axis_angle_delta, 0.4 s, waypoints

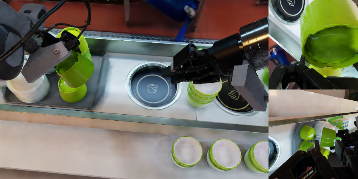R 350 -91 508, 0 76 -65, -4 65 76, 36. L 483 221 361, 32 -29 -90, -45 79 -41, 84. Camera 57 -27 961, 48 4 -88, 8 -100 0

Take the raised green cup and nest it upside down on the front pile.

right position: -0.2 -1.0 -0.4; rotation: -0.83 0.55 0.11 3.4; gripper: 3.5
left position: 3.8 5.3 -5.2; rotation: 0.96 -0.18 -0.20 30.4; gripper: 4.5
